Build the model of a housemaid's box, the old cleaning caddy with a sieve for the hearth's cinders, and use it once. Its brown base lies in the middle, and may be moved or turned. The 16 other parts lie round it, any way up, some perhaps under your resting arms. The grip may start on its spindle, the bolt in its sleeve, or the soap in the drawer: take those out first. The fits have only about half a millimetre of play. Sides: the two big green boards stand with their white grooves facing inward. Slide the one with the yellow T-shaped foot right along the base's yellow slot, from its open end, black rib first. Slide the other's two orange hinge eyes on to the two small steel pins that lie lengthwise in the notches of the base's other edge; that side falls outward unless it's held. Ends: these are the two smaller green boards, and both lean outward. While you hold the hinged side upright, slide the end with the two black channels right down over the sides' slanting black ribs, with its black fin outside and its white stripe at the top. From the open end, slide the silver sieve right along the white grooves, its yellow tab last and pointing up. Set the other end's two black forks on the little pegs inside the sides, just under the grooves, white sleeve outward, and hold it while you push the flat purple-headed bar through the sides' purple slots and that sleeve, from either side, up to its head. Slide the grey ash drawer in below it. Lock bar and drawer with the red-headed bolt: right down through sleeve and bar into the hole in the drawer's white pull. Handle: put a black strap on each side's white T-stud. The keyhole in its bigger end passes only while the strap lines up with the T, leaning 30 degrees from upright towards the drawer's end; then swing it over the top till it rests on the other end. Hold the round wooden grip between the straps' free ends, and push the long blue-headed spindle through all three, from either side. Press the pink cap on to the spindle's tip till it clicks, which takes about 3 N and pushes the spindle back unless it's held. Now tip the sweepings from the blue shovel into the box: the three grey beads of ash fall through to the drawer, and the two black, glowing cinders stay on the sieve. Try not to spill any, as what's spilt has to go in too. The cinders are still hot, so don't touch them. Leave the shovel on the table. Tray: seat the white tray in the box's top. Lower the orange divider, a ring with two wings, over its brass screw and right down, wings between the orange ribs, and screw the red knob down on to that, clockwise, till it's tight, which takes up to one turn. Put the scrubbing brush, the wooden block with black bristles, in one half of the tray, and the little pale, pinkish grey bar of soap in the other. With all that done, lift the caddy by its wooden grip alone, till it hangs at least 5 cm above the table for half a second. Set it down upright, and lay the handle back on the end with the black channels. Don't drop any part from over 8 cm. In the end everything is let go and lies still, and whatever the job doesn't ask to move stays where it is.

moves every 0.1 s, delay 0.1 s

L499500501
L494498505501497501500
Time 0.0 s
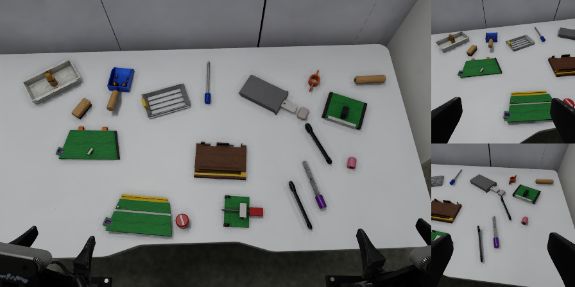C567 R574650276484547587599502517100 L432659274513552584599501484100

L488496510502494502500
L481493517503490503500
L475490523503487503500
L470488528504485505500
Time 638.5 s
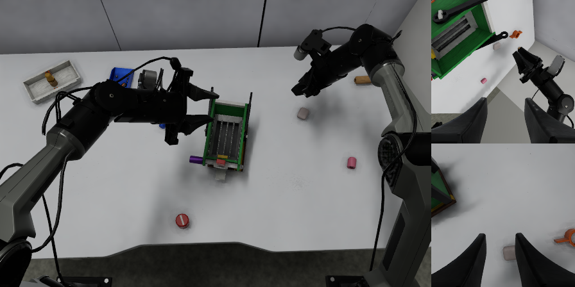C567 R552688369456589513557516580030 L499651335575556534524429566042

R541518512504488478500
R542516513504489477500
R543514513503489477500
R543513513503489477500
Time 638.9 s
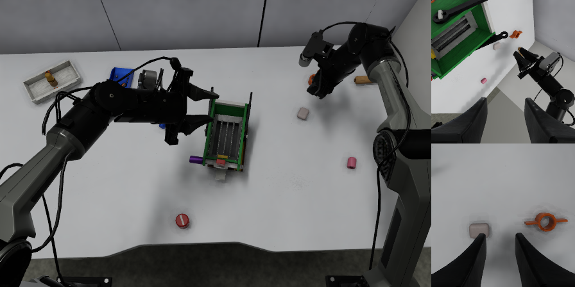C567 R564692373476596514547499588030 L499651335575556534524429566042

R544510513502489477500
R544508513502489477500
R545505513502490476500
R545503513502490476500
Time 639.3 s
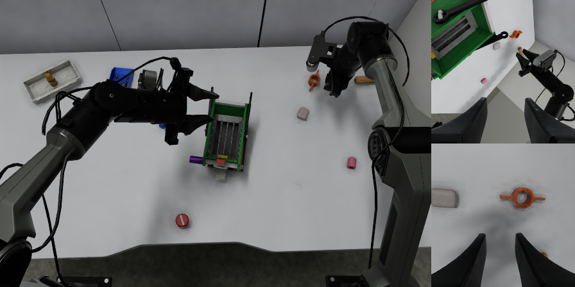C567 R576695377497599515533487594030 L499651335575556534524429566042

R545501514501490476500
R545499514501490476500
R545496514500491475500
R544494513500492475500
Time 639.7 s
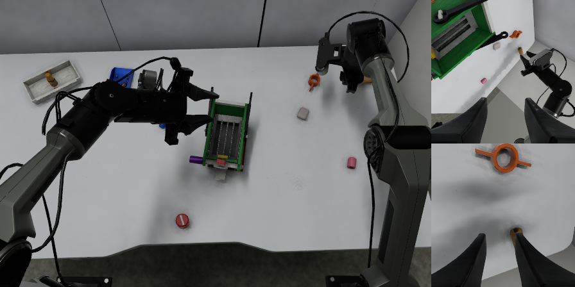C567 R588695382519597518516479596030 L499651335575556534524429566042

R543492513499492475500
R540492511499493477500
R530493508499495483500
R521503505499497488500
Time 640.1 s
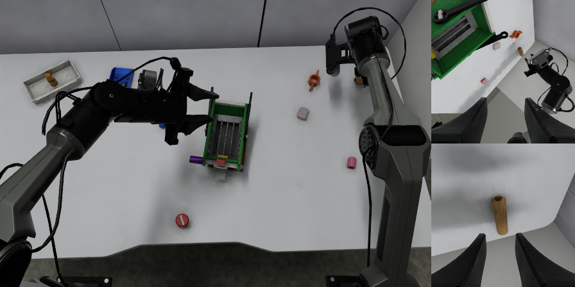C567 R600693386539590521501477597030 L499651335575556534524429566042

R514511504500498492500
R511515503500499494500
R509516503500499495500
R508514504501500496500
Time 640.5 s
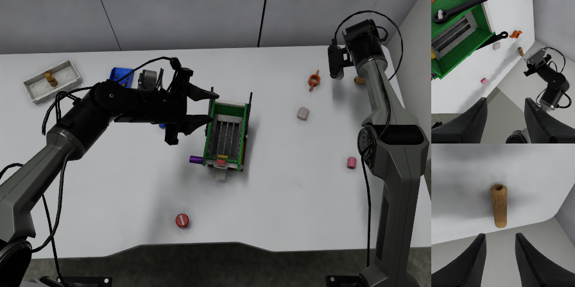C567 R603695387546587520497479598030 L499651335575556534524429566042

R508512504501500497500
R507512503502500497500
R507511503502500497500
R507511503502500497500
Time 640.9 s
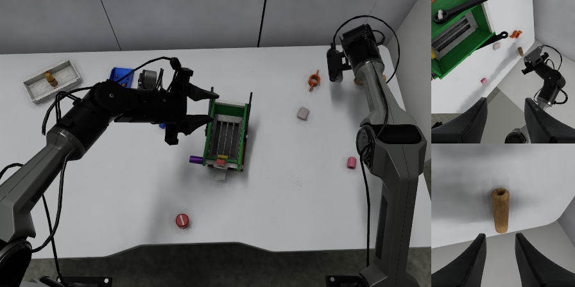C567 R604699387547586520496479598030 L499651335575556534524429566042

R506507503501500497500
R506505502
R505504502
R505502502
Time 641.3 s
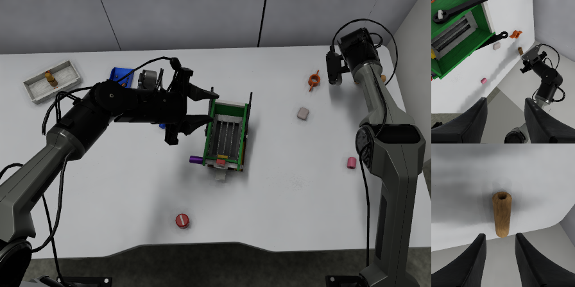C567 R605701387548585520495480598030 L499651335575556534524429566042

R505501502
R505500502
R505500502
R504500502
R505500502
R505500502
R505500502
R505500502
R505500502
R505500502
R504500502
R504500502
